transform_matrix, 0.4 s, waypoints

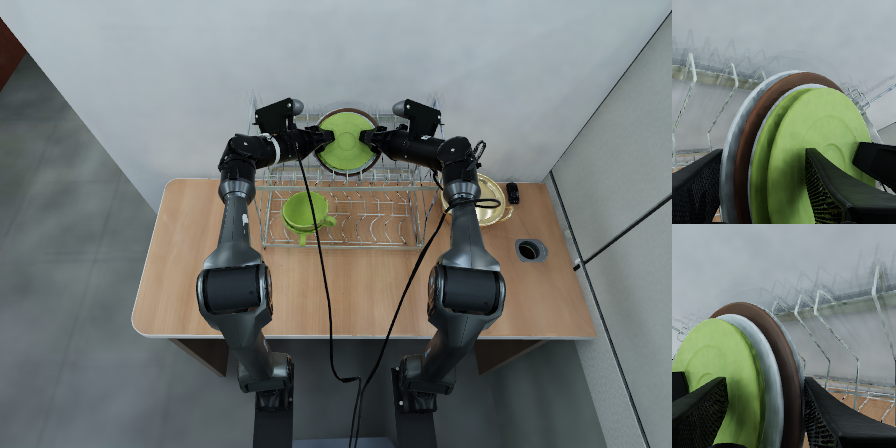R 462 -54 285, 65 61 -46, 30 -76 -58, 50. L 459 61 283, 64 -62 -46, -28 -75 60, 50. Camera -141 29 936, 51 -1 -86, 1 -100 1
right matrix: 0.701 0.296 0.649 0.462 -0.240 -0.759 0.605 -0.054 0.671 -0.580 -0.461 0.285; gripper: 0.050
left matrix: 0.717 -0.284 0.637 0.459 0.252 -0.746 -0.616 0.061 0.650 0.603 -0.463 0.283; gripper: 0.050

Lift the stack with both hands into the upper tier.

right matrix: 0.684 0.311 0.660 0.459 -0.246 -0.754 0.609 -0.054 0.687 -0.579 -0.439 0.272; gripper: 0.037
left matrix: 0.691 -0.306 0.655 0.457 0.248 -0.751 -0.612 0.063 0.679 0.585 -0.443 0.270; gripper: 0.037
